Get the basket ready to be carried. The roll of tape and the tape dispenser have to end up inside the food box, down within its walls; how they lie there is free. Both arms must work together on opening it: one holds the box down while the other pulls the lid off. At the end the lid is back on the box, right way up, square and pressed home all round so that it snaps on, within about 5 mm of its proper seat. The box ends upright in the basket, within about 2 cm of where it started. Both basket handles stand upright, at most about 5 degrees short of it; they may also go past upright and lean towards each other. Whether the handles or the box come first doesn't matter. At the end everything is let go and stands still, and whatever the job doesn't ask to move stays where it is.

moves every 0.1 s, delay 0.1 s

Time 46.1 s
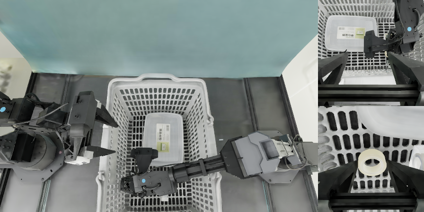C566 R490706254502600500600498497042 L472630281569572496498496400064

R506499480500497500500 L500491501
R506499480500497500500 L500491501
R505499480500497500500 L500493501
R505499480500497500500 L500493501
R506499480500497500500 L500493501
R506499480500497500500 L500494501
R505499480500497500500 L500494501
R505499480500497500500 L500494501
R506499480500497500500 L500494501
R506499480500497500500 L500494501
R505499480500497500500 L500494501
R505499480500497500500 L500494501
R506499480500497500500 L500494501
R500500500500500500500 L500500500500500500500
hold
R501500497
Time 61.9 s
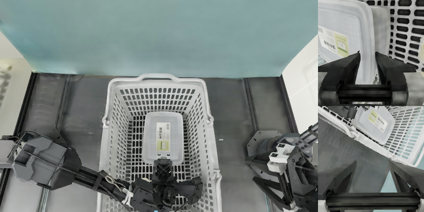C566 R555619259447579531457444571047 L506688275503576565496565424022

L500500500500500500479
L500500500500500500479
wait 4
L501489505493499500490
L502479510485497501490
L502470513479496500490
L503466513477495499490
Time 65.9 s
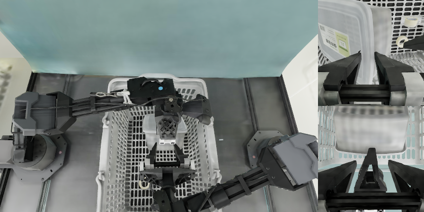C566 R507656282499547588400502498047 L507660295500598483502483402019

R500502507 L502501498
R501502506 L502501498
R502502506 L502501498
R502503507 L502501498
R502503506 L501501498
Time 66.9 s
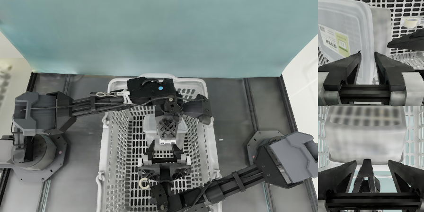C566 R506660285498547588400502497047 L507660295501598482501482402019

R503496503
R503495503
R503495503
R503495503
R503495503
R503495503
R503496502
R502495501
R502495501
R501495501
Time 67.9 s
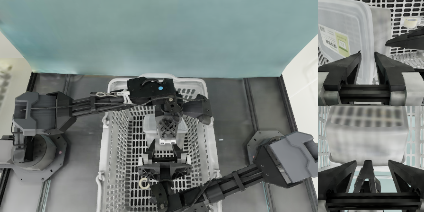C566 R506661286499547588400503498047 L507660295501598482501482402019

R501495501 L500502500500500500514
R501494500 L500503500
R501495501 L499504501500500501505
R501496502 L497502502
R501497502 L496501502
R501498503 L496502504
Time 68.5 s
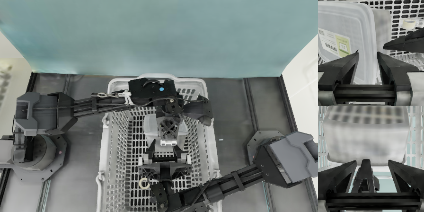C566 R506661286500547588400503498047 L508661294501598481500481402027

R501498503 L496502504501499501473
R500498503 L496501503501499501473
R500497502 L496502505501499502479
R500497502 L496502505501498502479
R501497502 L496502505501499502479
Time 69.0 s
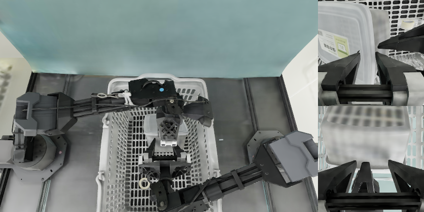C566 R506662287500547588400504498047 L508661293502598481499481402022

R501497501 L496502505
R501498503 L496502506
R501500504 L496502505
R500499505 L496502505
R501501505 L496502505
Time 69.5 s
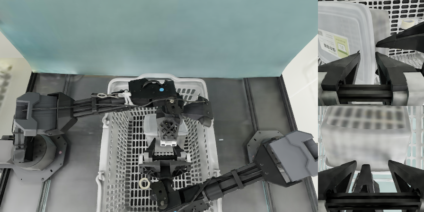C566 R506663288499547588400503497047 L508661293502598481499481402022

R501504507 L496502505
R501504508 L496502505
R501504508 L496502505
R501504507 L496502505
R501504507 L496502505
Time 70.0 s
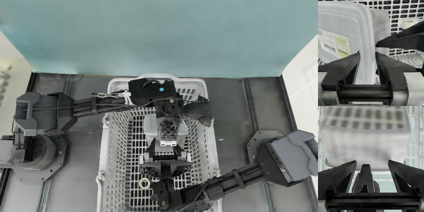C566 R506663288497546589400502496047 L508661293502598481499481402022

R501504508 L496502505
R501504508 L496502505
R501504507 L496502505
R501504507 L496502505
R501504508 L496502505
R501504508 L496502505
R501504507 L496502505
R501504507 L496502505
R501504508 L496502505
R501504507 L496502505
R501505507 L496499506
R501505507 L496497507
R501506507 L497495508
R501507507 L497493509
R502508507 L497492509
R502508506 L497490508
R502508506 L497490507
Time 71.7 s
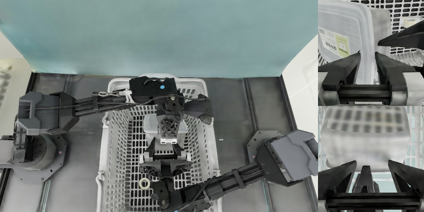C566 R506663288497546589400502496047 L508660295500598481500481402021

R501508505 L497490506
R501508505 L497490506
R501508505 L497490505
R502508505 L498490504
R502507505 L498490504
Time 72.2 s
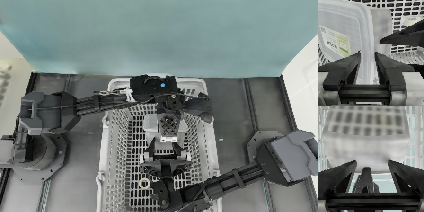C566 R506663288497546589400501496047 L508660296499598481500481402020

R501507505 L498491503
R501507505 L497491503
R501507505 L498491503
R501507505 L497491503
R501507505 L497491503
R501506505 L497491503
R501506505 L497491503
R501506505 L497491503
R501506505 L498491503
R501506505 L498491503
R501506505 L498492503
R501506505 L499492502
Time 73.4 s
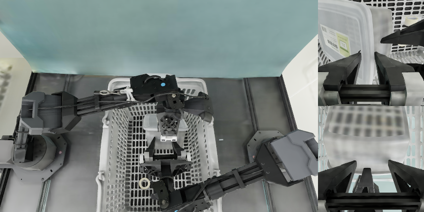C566 R506663288497546589400501496047 L508659297499598481500481402019

R501506505 L499492502
R501506504 L499492502
R501506504 L499492502
R501506504 L499492501
R501506504 L499493501
R501506504 L500494500
R501506504 L500494499
R501506504 L500495499
R501506504 L500495498
R501506504 L500495498
R501506504 L500495498
R501506504 L500495498
R501506504 L500495498
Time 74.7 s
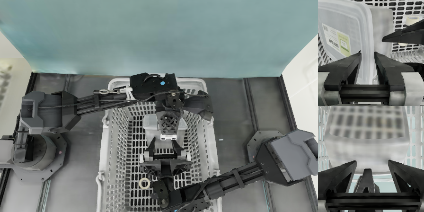C566 R506663289497546589400501496047 L507659297499598482501482402018

R501506504 L500496498
R501506503 L500497497
R501505503 L500499495
R501505503 L500499495
R501505504 L501500493
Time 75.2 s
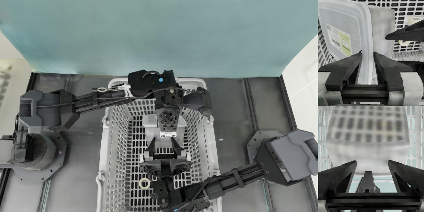C566 R506664289497547588400501496047 L507658299500598482503482402016

R501504504 L501501492
R501504504 L501501492
R501504504 L501501492
R501504504 L501501491
R501504504 L501501491
R501504504 L501501491
R502506502 L501500492
R502507500 L501500494
R501507498 L501500495
R501508496 L501500496
R501508496 L501500496
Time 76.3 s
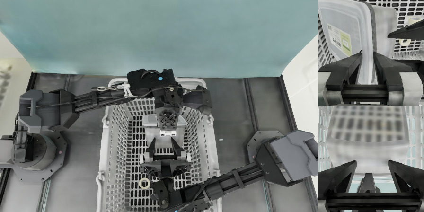C566 R506664288497547588400501496047 L507657300500598482503482402015

R501508498 L502501496
R500507499 L502502496
R500505501 L502504495
R500504502 L502506494
R500504503 L501508494
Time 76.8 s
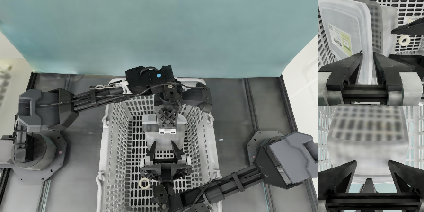C566 R507666286497547588400501496047 L507655301502598482503482402015

R500504503 L501510494
R500504503 L502510494
R500503503 L502511494
R500503503 L502511494
R500503503 L502511494
R500503503 L501512494
R500502503 L501512494
R500502503 L501512494500502502490
